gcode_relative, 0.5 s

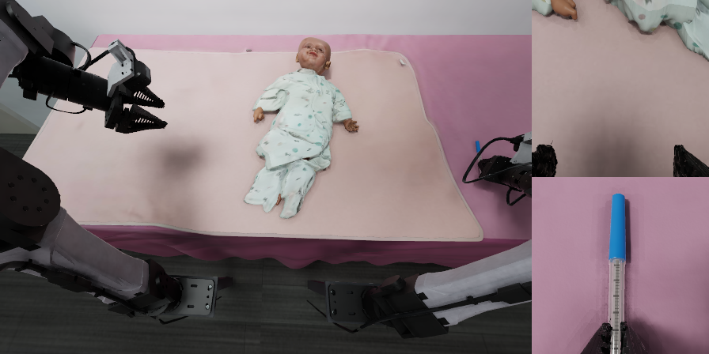R 361 -602 14, 68 -14 -72, -24 -97 -4, 7. L 360 253 203, 21 -66 -72, -95 -31 1, 59. Camera 56 6 561, 41 3 -91, 4 -100 -1

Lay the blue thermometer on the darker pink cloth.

T1 G91 G1 X-0.6 Y0.2 Z0.1 A0.1 B0.0 C0.0 S0.7
T2 G91 G1 X-0.5 Y-0.2 Z-0.7 A-0.1 B0.2 C0.0 S59.6
